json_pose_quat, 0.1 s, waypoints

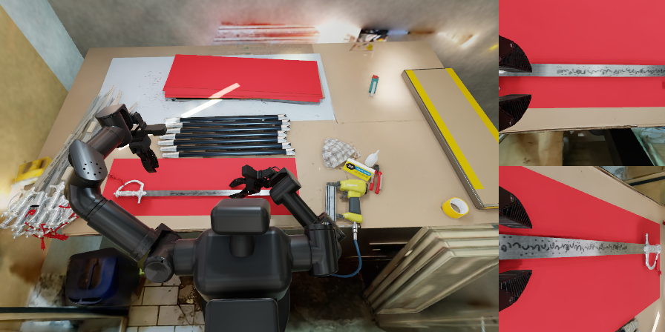R 387 54 26, 3 79 -61, 100 -3 0, 50. L 426 384 201, -33 -17 -93, -94 3 33, 27. Camera -171 -13 1169, 52 -2 -85, -3 -100 0
{"right": {"position": [0.387, 0.054, 0.026], "rotation": [0.305, -0.644, -0.626, -0.317], "gripper": 0.050}, "left": {"position": [0.426, 0.384, 0.201], "rotation": [0.182, 0.694, -0.694, -0.057], "gripper": 0.027}}

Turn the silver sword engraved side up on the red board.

{"right": {"position": [0.387, 0.052, 0.032], "rotation": [0.303, -0.644, -0.627, -0.317], "gripper": 0.051}, "left": {"position": [0.425, 0.384, 0.201], "rotation": [0.182, 0.694, -0.694, -0.061], "gripper": 0.028}}
